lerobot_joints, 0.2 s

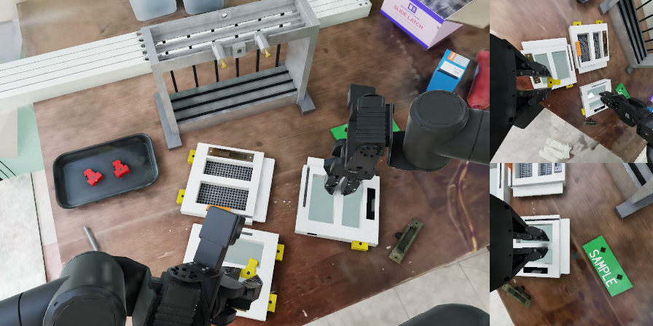R joints -57 -61 76 -106 -155 13 -75, 390 -250 22, 0 1 -100, -50 -87 -1, 16. L joints -77 51 -97 -136 121 36 49, 270 9 96, 17 -44 -88, -69 -69 21, 29. Camera 155 50 783, 42 -15 -89, -34 -94 0
{"right_j1.pos": -57.3, "right_j2.pos": -61.3, "right_j3.pos": 76.4, "right_j4.pos": -106.2, "right_j5.pos": -154.7, "right_j6.pos": 13.4, "right_j7.pos": -74.7, "right_grip.pos": 15, "left_j1.pos": -77.1, "left_j2.pos": 51.4, "left_j3.pos": -97.2, "left_j4.pos": -135.9, "left_j5.pos": 121.3, "left_j6.pos": 36.0, "left_j7.pos": 49.4, "left_grip.pos": 27}

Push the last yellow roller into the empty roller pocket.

{"right_j1.pos": -57.3, "right_j2.pos": -61.3, "right_j3.pos": 76.4, "right_j4.pos": -106.2, "right_j5.pos": -154.7, "right_j6.pos": 13.4, "right_j7.pos": -74.7, "right_grip.pos": 0, "left_j1.pos": -75.6, "left_j2.pos": 43.2, "left_j3.pos": -97.6, "left_j4.pos": -133.4, "left_j5.pos": 124.9, "left_j6.pos": 30.4, "left_j7.pos": 58.3, "left_grip.pos": 0}
